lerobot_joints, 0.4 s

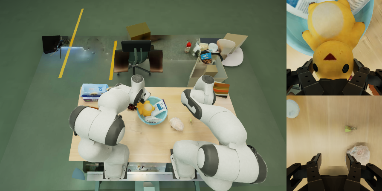R joints -4 -29 -6 -160 -4 131 40, 347 -311 219, 0 0 -100, -100 4 0, 48. L joints -7 -3 -16 -148 -1 146 61, 405 78 149, 1 0 -100, -78 62 0, 70. Camera -111 44 1237, 46 0 -89, -1 -100 0
{"right_j1.pos": -4.1, "right_j2.pos": -28.8, "right_j3.pos": -6.2, "right_j4.pos": -160.0, "right_j5.pos": -3.8, "right_j6.pos": 131.2, "right_j7.pos": 40.4, "right_grip.pos": 57, "left_j1.pos": -7.4, "left_j2.pos": -3.4, "left_j3.pos": -15.8, "left_j4.pos": -148.5, "left_j5.pos": -1.1, "left_j6.pos": 145.5, "left_j7.pos": 61.1, "left_grip.pos": 83}

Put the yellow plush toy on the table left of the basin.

{"right_j1.pos": -4.1, "right_j2.pos": -28.8, "right_j3.pos": -6.2, "right_j4.pos": -160.0, "right_j5.pos": -3.8, "right_j6.pos": 131.2, "right_j7.pos": 40.4, "right_grip.pos": 57, "left_j1.pos": -7.0, "left_j2.pos": -9.2, "left_j3.pos": -15.4, "left_j4.pos": -145.7, "left_j5.pos": -3.4, "left_j6.pos": 136.8, "left_j7.pos": 63.4, "left_grip.pos": 36}
